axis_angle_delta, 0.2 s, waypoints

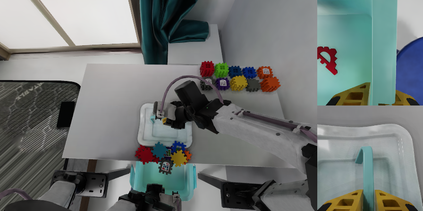R 261 5 46, 7 61 -79, 100 -4 6, 11. L -32 5 -80, 5 -35 -93, -100 -2 -5, 3. Camera 95 5 613, 36 5 -93, 6 -100 -3

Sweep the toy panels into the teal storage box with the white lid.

right position: -0.3 0.8 0.1; rotation: -0.23 -0.23 0.95 4.4; gripper: 0.0
left position: 0.0 1.4 0.1; rotation: -0.80 0.13 0.59 0.1; gripper: 0.0
